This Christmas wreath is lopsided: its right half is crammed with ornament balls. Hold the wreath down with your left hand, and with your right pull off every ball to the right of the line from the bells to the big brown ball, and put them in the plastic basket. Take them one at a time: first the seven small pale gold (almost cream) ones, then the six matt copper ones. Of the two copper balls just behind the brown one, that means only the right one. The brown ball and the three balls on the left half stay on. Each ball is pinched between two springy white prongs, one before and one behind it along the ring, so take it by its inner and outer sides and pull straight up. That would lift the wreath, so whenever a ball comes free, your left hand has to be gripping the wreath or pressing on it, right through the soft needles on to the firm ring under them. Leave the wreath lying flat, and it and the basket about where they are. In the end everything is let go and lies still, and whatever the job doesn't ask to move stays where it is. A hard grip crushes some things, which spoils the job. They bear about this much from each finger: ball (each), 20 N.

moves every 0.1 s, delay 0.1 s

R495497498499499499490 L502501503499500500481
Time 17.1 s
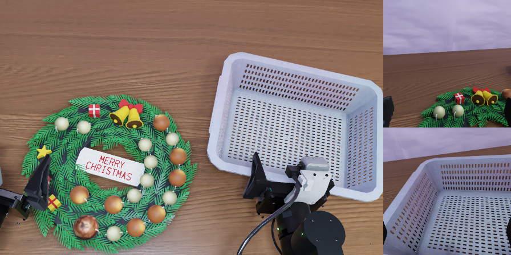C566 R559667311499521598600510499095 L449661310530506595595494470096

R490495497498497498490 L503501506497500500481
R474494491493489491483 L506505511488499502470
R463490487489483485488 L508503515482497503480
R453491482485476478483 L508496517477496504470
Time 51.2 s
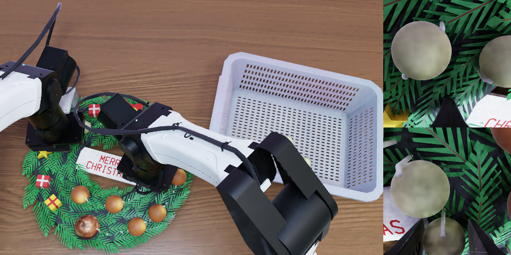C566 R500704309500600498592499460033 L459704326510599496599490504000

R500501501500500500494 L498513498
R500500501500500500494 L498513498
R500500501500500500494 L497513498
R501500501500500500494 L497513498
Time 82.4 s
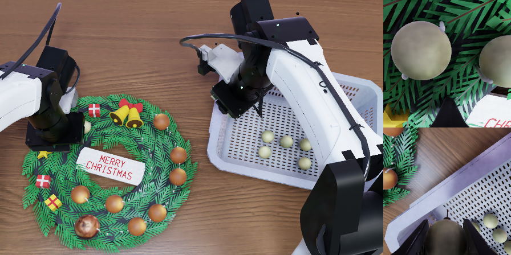C566 R544674339485598511571503570027 L460704326510599496599490504000

R565510529521473510500 L497513498
R552526526519476508500 L497513498
R542541524517478507500 L498513498
R525551519512483505500 L498513498
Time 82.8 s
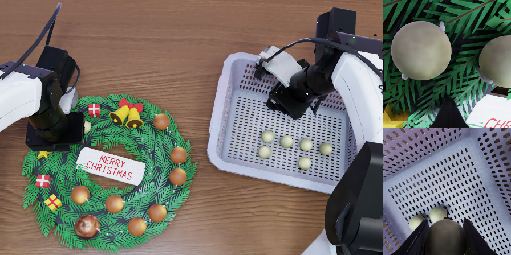C566 R564681345475595520560499580027 L460704326510599496599490504000

R514550517511487504500 L497513498
R505537517510491502500 L497513498
R503528516510494501500 L497513498
R502516515509497501500 L497513498
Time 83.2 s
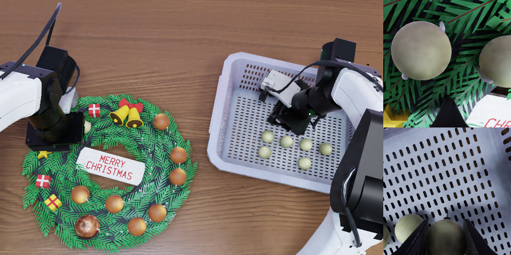C566 R568699346470593520550498586027 L460704326510599496599490504000

R502510513507498501500 L497513498
R502502511506499501500 L498513498
R502498509504499502500 L498513498
R501497506503500502500 L498513498
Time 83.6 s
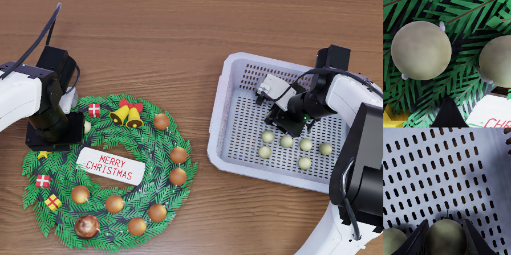C566 R568704348470592524549493587027 L460704326510599496599490504000

R501497504502500502500 L497513498
R501497504 L497513498
R501497503 L497513498
R501497503 L497513498
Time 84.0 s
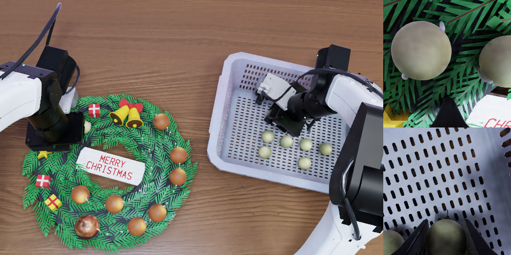C566 R568704348469592524548493587027 L460704326510599496599490504000

R502497502 L497513498
R502498502 L497513498
R501498502 L498513498
R501498502 L498513498
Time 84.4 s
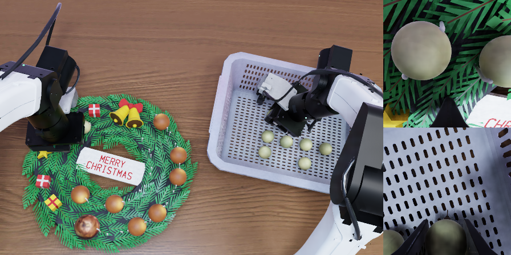C566 R568704348468591525549493587027 L460704326510599496599490504000

R501498502 L497513498
R501498502 L497513498
R501498502 L497513498
L498513498
L497513498
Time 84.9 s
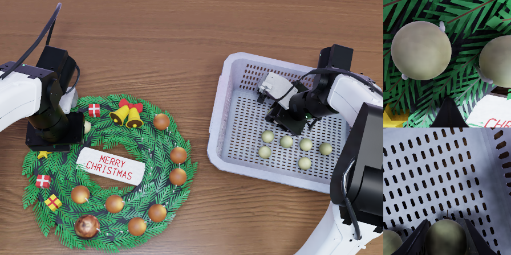C566 R569703349468591525549493587027 L460704326510599496599490504000

L497513498
L497513498
R500500500500500500514 L498513498
R500499500500500500509 L498513498
R500493500 L497513498
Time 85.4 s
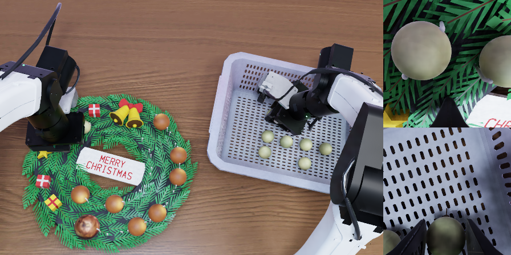C566 R569703349468591526549493587035 L460704326510599496599490504000

R499488500 L497513498
R496470498 L497513498
R493454495 L498513498
R480434487501497499500 L497513498
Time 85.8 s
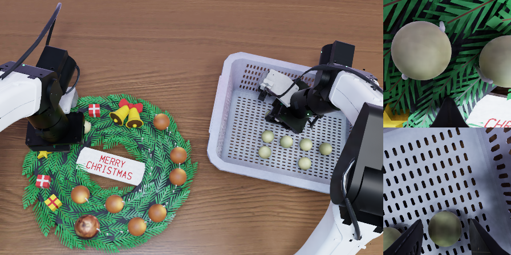C566 R569700349468592524549495587037 L460704326510599496599490504000

R469419481501494499500 L497513498
R450423468499489498513 L497513498
R436436457497486498513 L498513498
R428459445493483497508 L497513498
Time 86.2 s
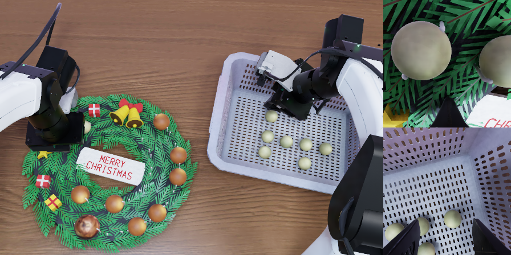C566 R559678346466591525541490591045 L460704326510599496599490504000

R428473441491482496500 L497513498
R430487440491481494500 L497513498
R431496440492480494500 L498513498
R433503441493481493500 L498513498
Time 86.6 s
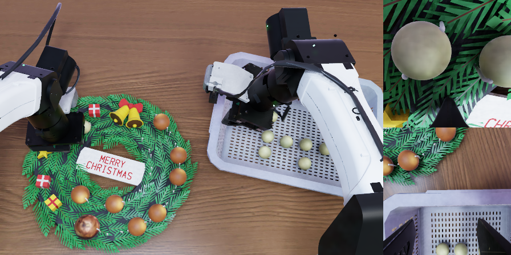C566 R533668331463592512517494598049 L460704326510599496599490504000

R434506444494482493500 L497513498
R437514448496485494500 L497513498
R439523451497487494500 L497513498
R445535458499493495500 L497513498
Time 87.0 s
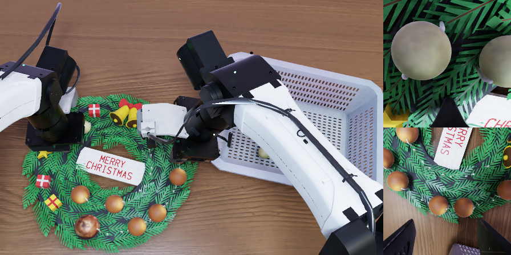C566 R508671312466594496490501600049 L460704326510599496599490504000

R448544466501497496500 L497513498
R460547478501501497500 L498513498
R468544487503504498500 L498513498
R478531496504505500500 L497513498
